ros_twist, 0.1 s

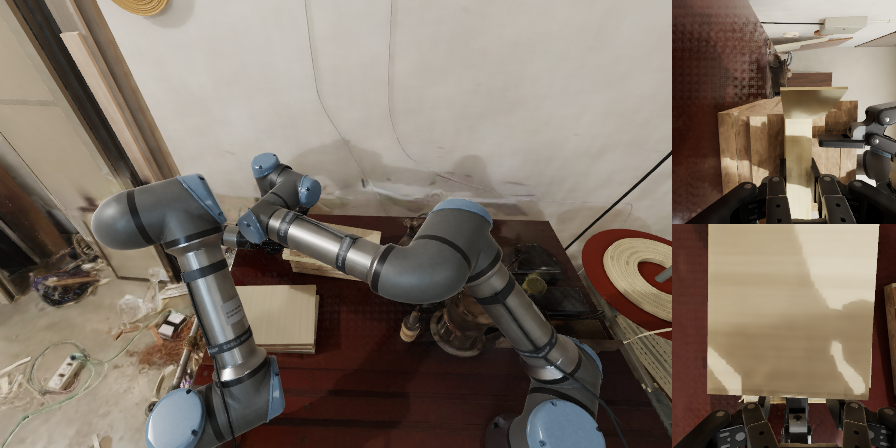R 545 231 108, -1 -9 -100, -99 13 0, 56. L 546 238 80, -12 -99 -3, 0 -3 100, 23. Camera -104 47 923, 66 3 -75, 3 -100 -1

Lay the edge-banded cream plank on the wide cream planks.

right_twist: {linear: {x: 0.000, y: 0.000, z: 0.000}, angular: {x: 0.00, y: 0.00, z: 0.00}}
right_gripper: {position: 0.056}
left_twist: {linear: {x: 0.008, y: 0.064, z: 0.003}, angular: {x: 0.00, y: 0.00, z: 0.00}}
left_gripper: {position: 0.000}
